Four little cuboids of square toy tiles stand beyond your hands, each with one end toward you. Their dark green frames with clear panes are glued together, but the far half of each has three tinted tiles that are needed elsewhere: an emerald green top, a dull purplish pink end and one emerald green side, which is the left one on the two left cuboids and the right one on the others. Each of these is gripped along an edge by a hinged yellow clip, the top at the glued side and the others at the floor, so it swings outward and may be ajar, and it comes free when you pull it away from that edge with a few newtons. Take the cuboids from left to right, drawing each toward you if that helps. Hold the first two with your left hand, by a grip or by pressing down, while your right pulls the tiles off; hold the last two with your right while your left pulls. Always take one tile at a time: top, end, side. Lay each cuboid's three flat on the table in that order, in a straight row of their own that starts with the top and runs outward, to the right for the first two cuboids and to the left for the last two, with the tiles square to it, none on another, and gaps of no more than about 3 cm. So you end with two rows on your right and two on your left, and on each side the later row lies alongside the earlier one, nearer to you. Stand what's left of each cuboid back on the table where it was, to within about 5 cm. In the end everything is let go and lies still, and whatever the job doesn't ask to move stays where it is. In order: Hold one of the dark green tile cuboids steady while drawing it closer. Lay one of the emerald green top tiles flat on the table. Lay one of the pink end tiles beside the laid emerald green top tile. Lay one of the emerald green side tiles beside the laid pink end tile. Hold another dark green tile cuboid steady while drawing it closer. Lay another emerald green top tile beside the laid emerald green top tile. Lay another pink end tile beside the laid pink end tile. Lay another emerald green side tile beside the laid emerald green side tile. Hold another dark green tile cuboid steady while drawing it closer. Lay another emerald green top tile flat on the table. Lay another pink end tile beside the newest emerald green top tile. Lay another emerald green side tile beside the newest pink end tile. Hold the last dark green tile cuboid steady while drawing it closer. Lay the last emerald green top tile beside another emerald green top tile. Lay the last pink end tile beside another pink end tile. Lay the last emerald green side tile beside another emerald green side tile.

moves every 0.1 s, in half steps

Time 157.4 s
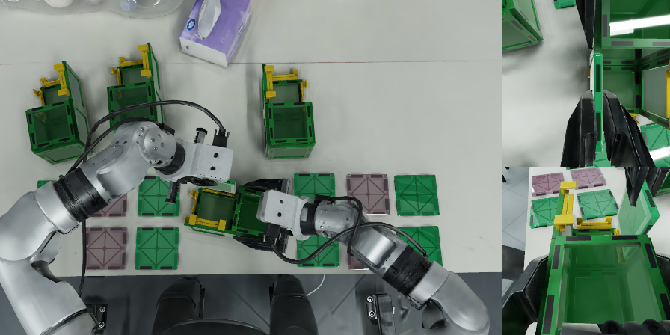C576 R494700278414547517518498598081e565665237 L484692289550586490481499402006e431647261

R513520497493504494490 L506442499
R513520497493504492490 L506460499
R513520497493504492490 L506478499
R513522497493504492490 L504488499
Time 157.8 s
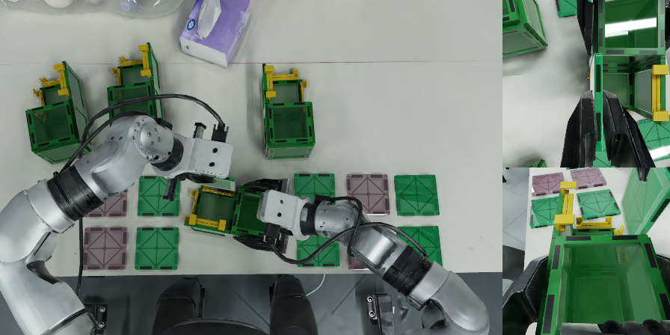C576 R494700278414547517518498598081e565665237 L484688289550586489481499402006e431644260

R513520497493504494490 L504488501
R513520497493504492490 L506488501
R513520497493504492490 L506490501
R513522497493504492490 L504492501
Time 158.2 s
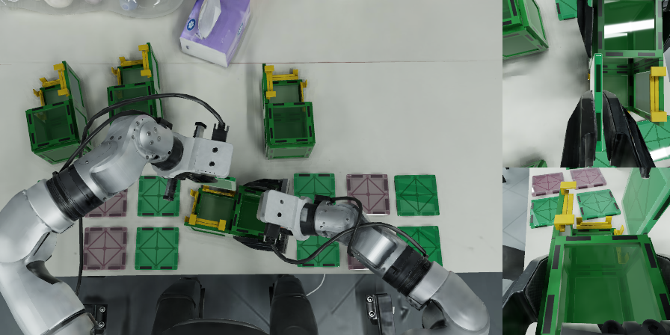C576 R494700278414547517518498598081e565665237 L485687289551585489481499402006e431644260

R513520497493504492490 L504496501
R513522497493504492490 L502496500
R513522497493504492490
R513520497493504494490
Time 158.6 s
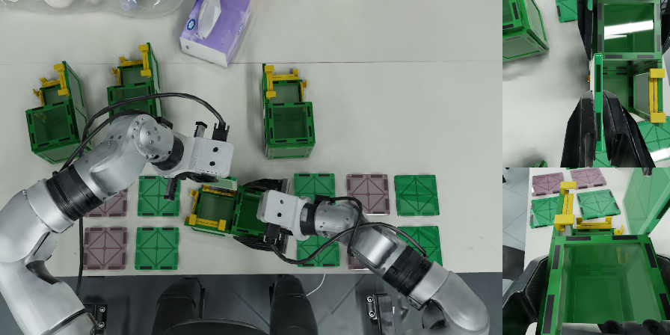C576 R494700278414547517518498598081e565665237 L485686289552585489481499402006e431644260

R513520497493504492490
R513520497493504492490
R511506496493504492490 L472504508513498499495
R509492498493504492490 L444508514523494499495
R520470500493502494490 L410520517538492496495
R527450506495502497490 L397528514548494496495
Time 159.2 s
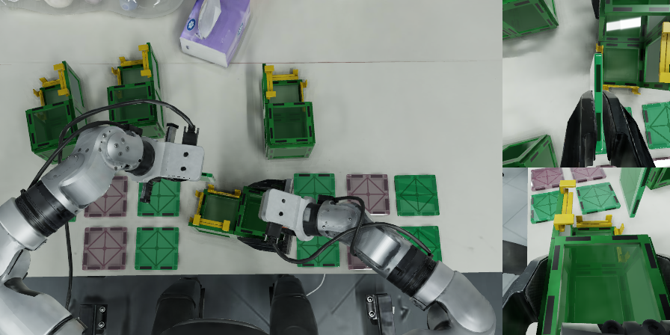C576 R498699278417553516519500598081e567662237 L472689291553585504488513402006e422643252

R544412516498504502490 L396526498550494496495
R549380521501504506490 L410520483550498496495
R564368536504530509490 L424512465546500496495
R568370545504552509490 L432508457542500493495
